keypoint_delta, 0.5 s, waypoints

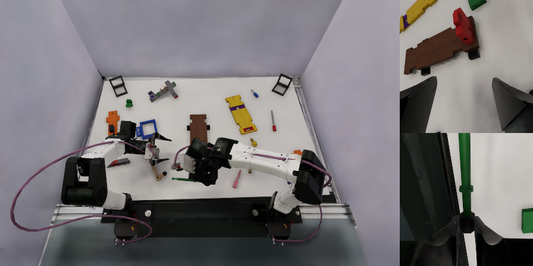R 17 841 286, -34 94 -6, 5 9 99, 19. L -146 862 433, 95 31 6, -9 46 -88, 78. Camera 961, -1 86 51, 100 1 0

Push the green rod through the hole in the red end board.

R504528490460484545474486502 L500500500500502496500498504
